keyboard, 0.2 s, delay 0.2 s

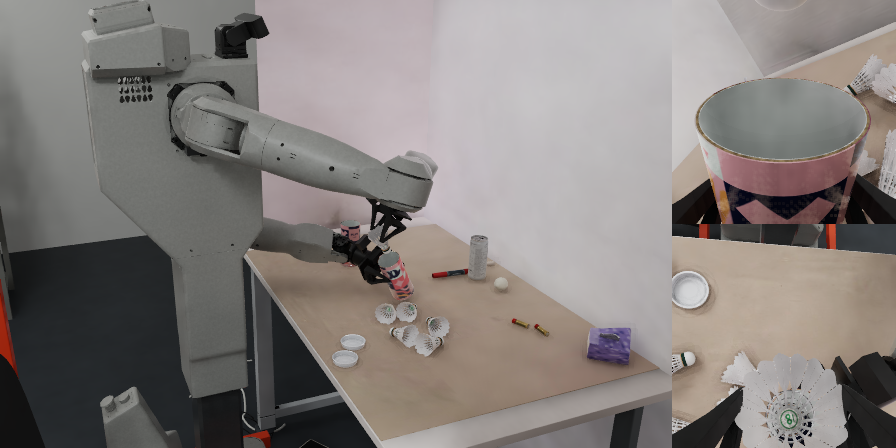R 120 688 1808, -50 87 -2, -36 -18 91, 57. L 171 831 1865, 70 5 -71, -64 48 -60, 67. Camera 941, 0 34 94, 100 0 0

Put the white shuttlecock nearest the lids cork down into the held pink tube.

R> d8 f21 w7 x2 L> x7
